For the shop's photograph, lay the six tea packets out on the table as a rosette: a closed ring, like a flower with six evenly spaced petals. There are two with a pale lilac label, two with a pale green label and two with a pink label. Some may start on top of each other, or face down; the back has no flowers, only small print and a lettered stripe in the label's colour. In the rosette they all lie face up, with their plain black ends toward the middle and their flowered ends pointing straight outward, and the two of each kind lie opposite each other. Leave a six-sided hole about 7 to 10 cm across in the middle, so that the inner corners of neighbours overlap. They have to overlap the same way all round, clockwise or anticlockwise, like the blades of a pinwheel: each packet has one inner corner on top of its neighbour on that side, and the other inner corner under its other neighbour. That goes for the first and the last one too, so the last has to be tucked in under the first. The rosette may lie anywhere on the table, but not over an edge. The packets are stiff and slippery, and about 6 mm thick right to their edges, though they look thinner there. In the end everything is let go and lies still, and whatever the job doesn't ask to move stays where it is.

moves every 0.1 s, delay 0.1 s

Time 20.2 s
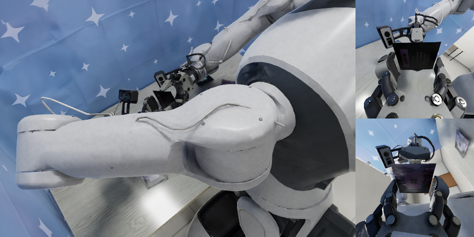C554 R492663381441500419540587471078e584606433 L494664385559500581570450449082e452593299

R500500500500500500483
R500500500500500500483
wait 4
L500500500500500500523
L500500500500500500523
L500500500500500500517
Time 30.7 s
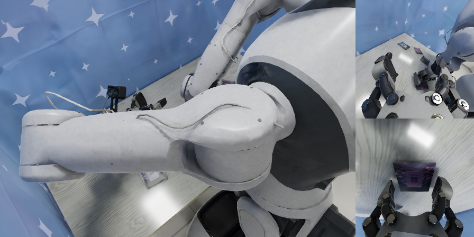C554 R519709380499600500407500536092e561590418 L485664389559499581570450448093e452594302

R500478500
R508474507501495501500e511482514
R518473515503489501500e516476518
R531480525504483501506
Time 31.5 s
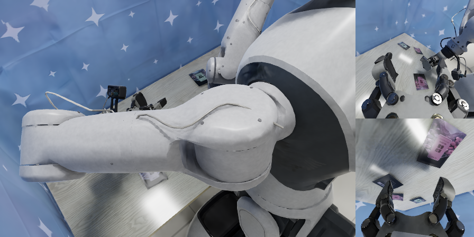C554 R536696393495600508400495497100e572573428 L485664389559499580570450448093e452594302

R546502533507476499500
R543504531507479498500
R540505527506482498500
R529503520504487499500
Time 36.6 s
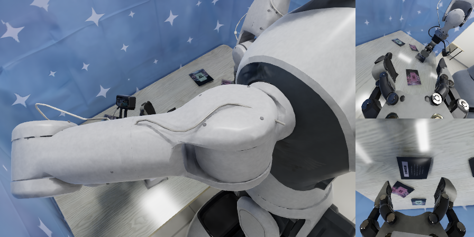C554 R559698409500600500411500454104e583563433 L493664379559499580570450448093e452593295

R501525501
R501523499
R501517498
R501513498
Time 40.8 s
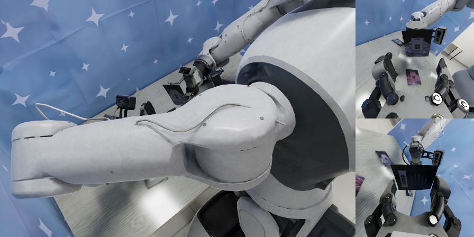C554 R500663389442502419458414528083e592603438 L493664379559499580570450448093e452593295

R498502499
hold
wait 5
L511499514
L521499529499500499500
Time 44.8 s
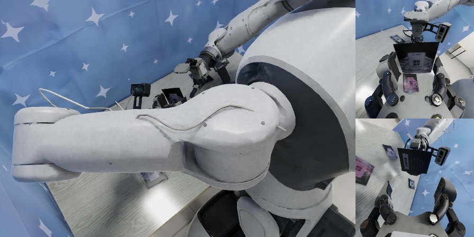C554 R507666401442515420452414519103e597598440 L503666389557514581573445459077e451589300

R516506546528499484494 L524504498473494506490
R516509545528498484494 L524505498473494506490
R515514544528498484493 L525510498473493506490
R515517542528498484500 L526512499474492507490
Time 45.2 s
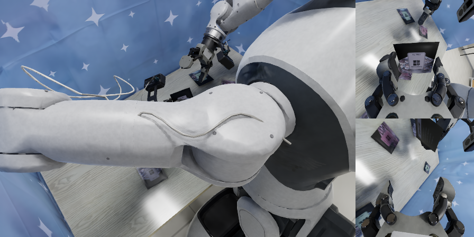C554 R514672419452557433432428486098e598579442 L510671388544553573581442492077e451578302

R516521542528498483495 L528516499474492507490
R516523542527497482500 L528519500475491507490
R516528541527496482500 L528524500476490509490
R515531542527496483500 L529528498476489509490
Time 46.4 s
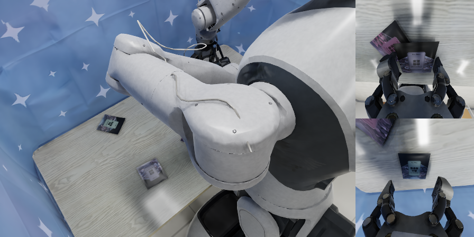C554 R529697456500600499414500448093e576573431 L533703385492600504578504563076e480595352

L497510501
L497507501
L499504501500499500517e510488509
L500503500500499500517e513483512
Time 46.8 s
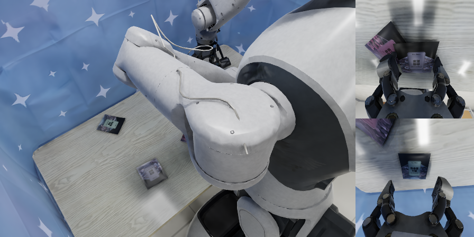C554 R529697456501600499414500448093e576574431 L534707385491600504577505563078e484594356

L496500502501501502513
L497500502
hold
hold
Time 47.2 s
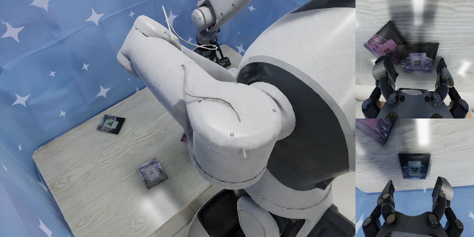C554 R529697456501600499414500448093e576574431 L533708385490599504578505563092e487590358

hold
R500511500 L500496500
R501523499 L500492500
R502526497 L500484500e506475506
R501523498 L499478500e507467507
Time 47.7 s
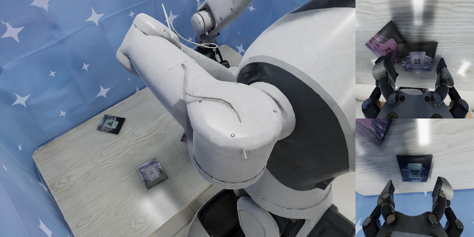C554 R529703456501600500414500449093e575578431 L533705385491600504577505563092e486587358

R499517499 L487477493500502500500
R500512499 L479479483
R500507499 L465484471499503499500e480464485
R500505500 L458487463499504498500e478462481
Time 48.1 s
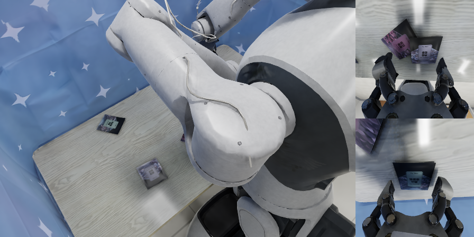C554 R529709456501600499414500449093e574584431 L528697381493600504579503562092e483575357

R499503500500500501468 L449491459498504500500
R499501500500500501468 L451493459498503499500
R500500499500500500479 L453497458498503498500
R500500499499500500486 L453500458498503498500
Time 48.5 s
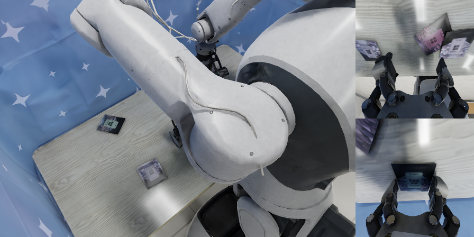C554 R529710456500600500414500449075e574584431 L510694366495600503583502556092e474564347

R500500499499500500486 L453503457498503499500
R500500499500500500486 L453505458498503499500
R500496499 L457507461498502498500
R500491499 L460507464498501499500
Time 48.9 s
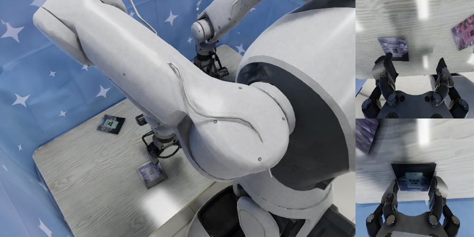C554 R529710456500600499414500449075e574584431 L492695350499600502586500551092e466558336

R499483501 L470504474499501500500
R499477502 L480500483
R499484502 L491499492
R499493502 L497500497
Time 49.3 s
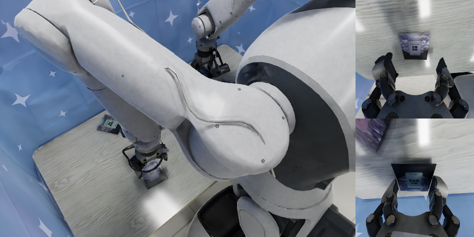C554 R529704456500600500414500449075e575579431 L481697341500600501587500550092e463556331

hold
hold
R501489493500508500490
R503479486499516501490
R503481478499525502490
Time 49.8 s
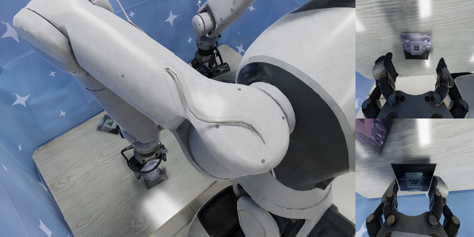C554 R530701454501600499410500456075e576576432 L481697341499600501587500550092e463556331

R506488473499532501490
R507493466498533501490
R507494467498533501490
R507495467497533500490
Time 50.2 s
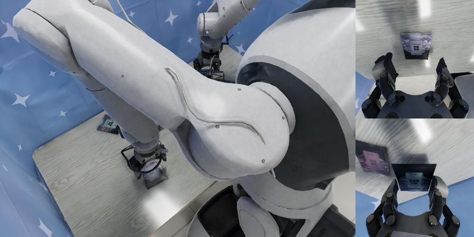C554 R533697443498600499400498502075e583571435 L481697341499600501587500550092e463556331

R507496467497533500490
R506498468498533501490
R508499468498533500490
R508500468498533500490
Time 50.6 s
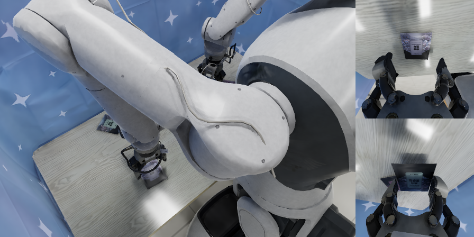C554 R536696430497600497414499550075e587570437 L481697341500600501587500550092e463556331

R507502467498533500490
R509504465497533500490
R509505465497533500490
R509511468496530499490
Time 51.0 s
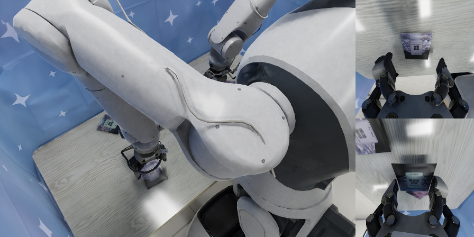C554 R539696417494600497449499586075e589573439 L481697341500600501587500550092e463556331

R508516471496526499490
R506519479498519499490
R504519484498512500490
R501516492499506500490
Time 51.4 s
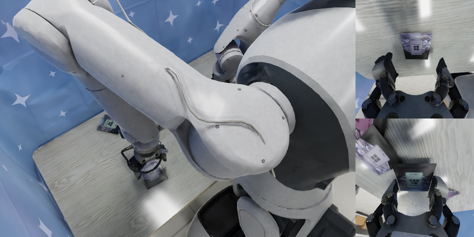C554 R541702407494600496481503598075e590581440 L481697341500600501587500550092e463556331

R500514497
R499510500
R500508500
R500506501500500500518
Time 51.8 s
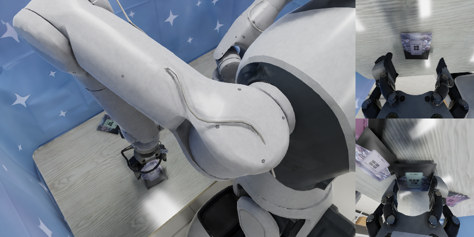C554 R541707406494600495485504599075e589586439 L481697341500600501587500550092e463556331

R500503500500500500518
R500502500500500500514
hold
hold
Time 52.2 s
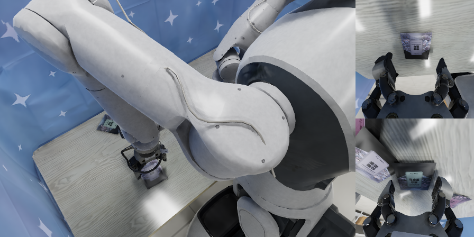C554 R542708406494600495485504599091e589586439 L481697341500600501587500550092e463556331

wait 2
R500496500
R500492500
R499484501
R499478502
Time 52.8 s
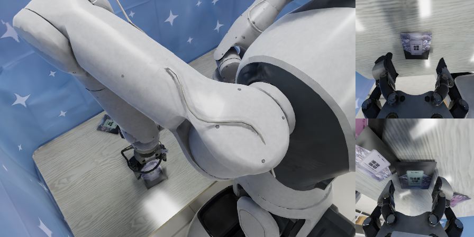C554 R542706405494600495484504599092e589585439 L481697341500600501587500550092e463556331

R498477502
R499480502
R499488501
R499495501
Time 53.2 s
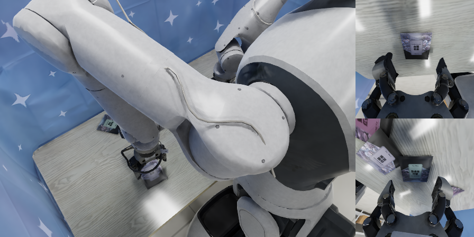C554 R542699405494600495484504599092e591580440 L481697341500600501587500550092e463556331

hold
hold
R503501502e500497500
R511505507499501498500e497491498
R521509516499503495500e492483496
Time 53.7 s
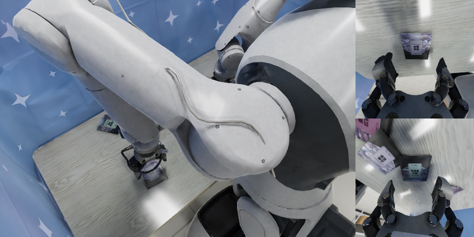C554 R543699406494600494485505599092e591578440 L481697341500600501587500550092e463556331

R527509528500506494500e489476493
R529506540501509494500e488471490
R528501552503512495500e488469488
R523495560505513498500e490469487
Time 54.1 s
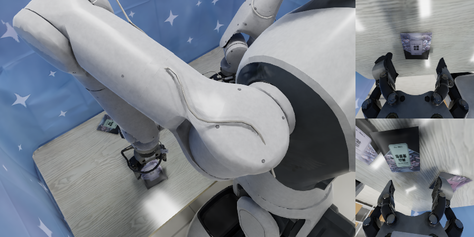C554 R554702416501600492497508600092e588570437 L481697341500600501587500550092e463556331

R518490560507513501500e492472488
R512487553507512502500e494477489
R507490535505507501500e496485493
R502495516503502500500e498494497
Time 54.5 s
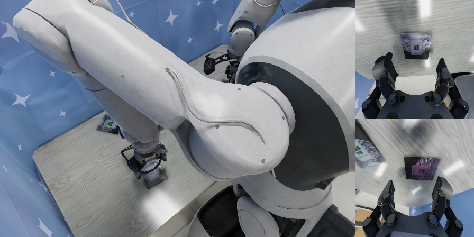C554 R560699437500600499515501599092e585560433 L481697341500600501587500550092e463556331

R500498503
hold
hold
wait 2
R501512500500501500512
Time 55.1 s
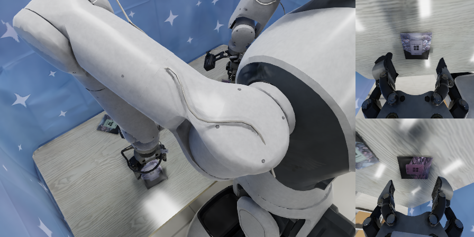C554 R560698439500600500516500599092e584559433 L481697341500600501587500550092e463556331

R502523500500502500512
R502527499499502500508
R501524499
R500517500
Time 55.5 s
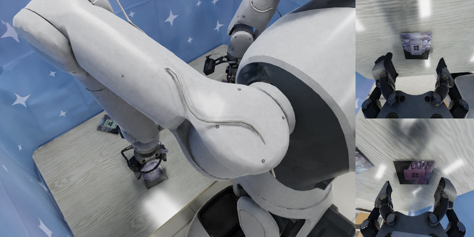C554 R561705439500600500518500598104e583565434 L481697341500600501587500550092e463556331

R500513499
R500508499
R500506499
R499503500501499500466
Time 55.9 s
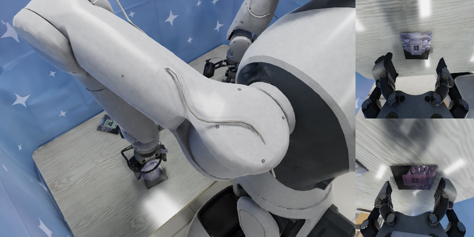C554 R561709439500600500518500598104e582569434 L481697341500600501587500550092e463556331

R499502500501499500466
R500501499500500500478
R500501499500500500487
R500501499500500500487
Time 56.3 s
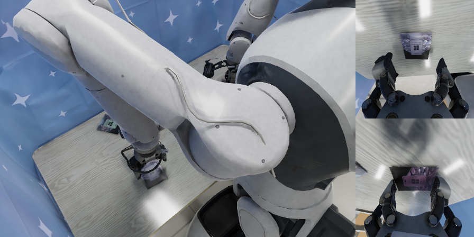C554 R561710439500600501518499598084e582569434 L481697341500600501587500550092e463556331

R500501499500500500487
R500496499
R500492499
R499484501
R499479502
R499485502
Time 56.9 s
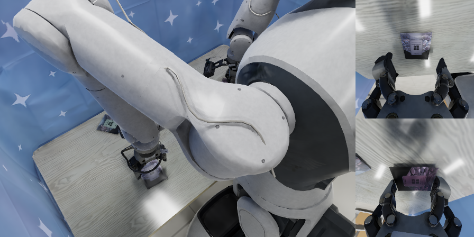C554 R561706439500600500518499598084e582567434 L481697341500600501587500550092e463556331

R499494501
hold
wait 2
R487487494499502500490
R473475487498505500490
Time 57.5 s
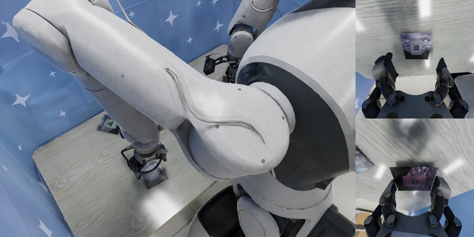C554 R560703438501600500519500598084e582564433 L481697341500600501587500550092e463556331

R452479479498506501490
R441490473497508500490
R442506471497507500490
R448517473497506500490
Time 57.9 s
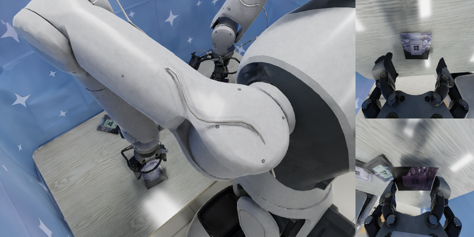C554 R542697430501600496530504595084e577563429 L481697341500600501587500550092e463556331

R464522479498505500490
R475523486499503500490
R489520493
R496516496
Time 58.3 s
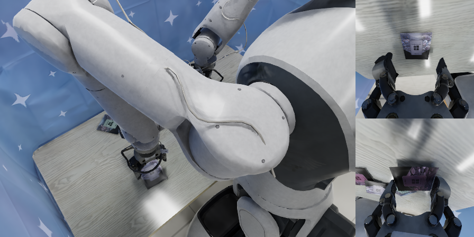C554 R529704423500600493536506593084e570573426 L481697341500600501587500550092e463556331

R500511499
R501509500
R500506501500500500521
R500504500500500500521
